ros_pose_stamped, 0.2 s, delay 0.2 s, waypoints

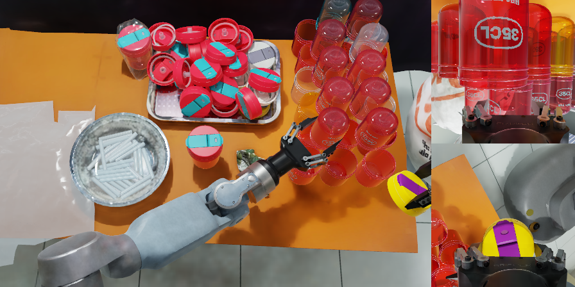R 339 -367 267, -23 52 -82, -76 43 49, 82. L 526 -264 147, 58 -81 -1, 81 58 0, 72. Camera 115 2 1086, 37 0 -93, -1 -100 0
right_pose: {position: {x: 0.3386, y: -0.3671, z: 0.2673}, orientation: {x: -0.445, y: 0.845, z: 0.297, w: 0.019}}
right_gripper: {position: 0.0820}
left_pose: {position: {x: 0.5265, y: -0.2637, z: 0.1472}, orientation: {x: 0.324, y: 0.631, z: -0.324, w: 0.626}}
left_gripper: {position: 0.0721}

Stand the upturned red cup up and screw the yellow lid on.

right_pose: {position: {x: 0.3391, y: -0.3663, z: 0.2676}, orientation: {x: -0.445, y: 0.845, z: 0.298, w: 0.020}}
right_gripper: {position: 0.0716}
left_pose: {position: {x: 0.5274, y: -0.2636, z: 0.1485}, orientation: {x: 0.326, y: 0.630, z: -0.324, w: 0.626}}
left_gripper: {position: 0.0560}
